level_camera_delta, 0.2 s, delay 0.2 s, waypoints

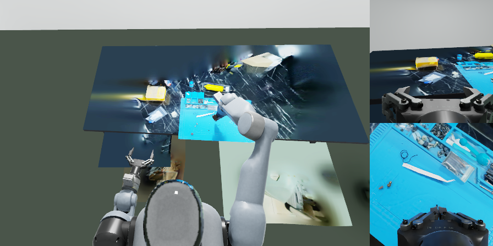R 175 1258 675, -12 98 17, 84 0 55, 2. L -238 1157 450, 15 26 95, 99 2 -16, 103. Camera 1286, -1 89 46, 100 1 0

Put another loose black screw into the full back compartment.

R490485516510497497499
